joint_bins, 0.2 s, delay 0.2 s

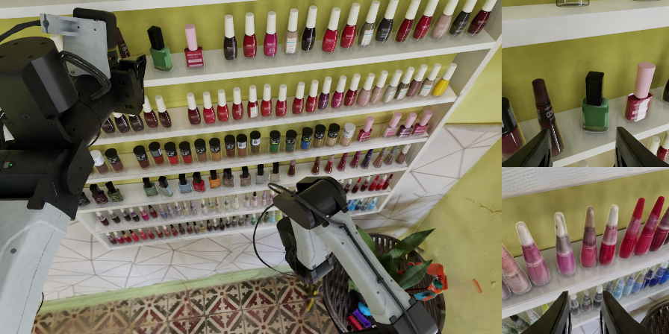R joints 27 163 46 85 43 22, 397 -178 -206, 87 -32 -38, -35 -94 0, 23. L joints -8 73 80 -16 9 3, 409 166 371, 94 -29 -15, -30 -95 -2, 43. Camera -28 40 677, 57 -9 -82, -15 -99 0

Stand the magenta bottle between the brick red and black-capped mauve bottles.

128 128 128 128 128 128 57 130 124 120 136 116 127 112
